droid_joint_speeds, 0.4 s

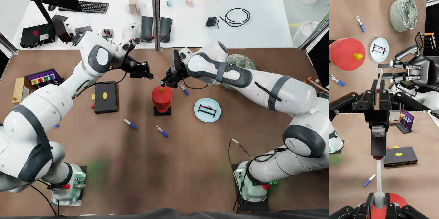R joints 22 -2 20 -121 53 139 -84, 417 -30 360, 0 70 -71, 100 0 -1, 22. L joints 41 -22 -72 -115 -70 117 -2, 419 36 418, -2 -72 -70, 0 -70 72, 7. Camera -150 -28 1208, 44 -1 -90, -1 -100 0

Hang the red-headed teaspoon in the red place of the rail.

[0.00, 0.00, 0.00, 0.00, 0.00, 0.00, 0.00, 0.96, 0.00, 0.00, 0.00, 0.00, 0.00, 0.00, 0.00, 1.00]
